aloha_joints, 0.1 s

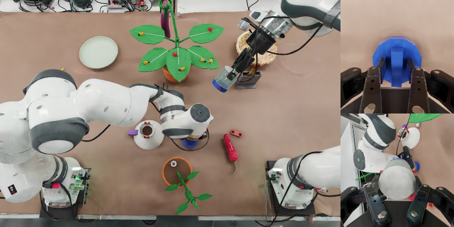R joints 15 -15 7 -127 45 92 -51, 307 -191 393, -46 55 -70, 71 -24 -66, 65. L joints -61 34 -15 -110 12 142 -85, 155 -72 41, 0 2 -100, 4 -100 -2, 32. Camera -84 17 1053, 35 1 -94, 0 -100 -1
[-1.070, 0.591, -0.262, -1.922, 0.209, 2.483, -1.482, 0.38, 0.264, -0.270, 0.116, -2.211, 0.793, 1.614, -0.886, 0.76]

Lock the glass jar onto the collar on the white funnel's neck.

[-1.070, 0.591, -0.262, -1.922, 0.209, 2.483, -1.482, 0.53, 0.264, -0.270, 0.116, -2.211, 0.793, 1.614, -0.886, 0.29]
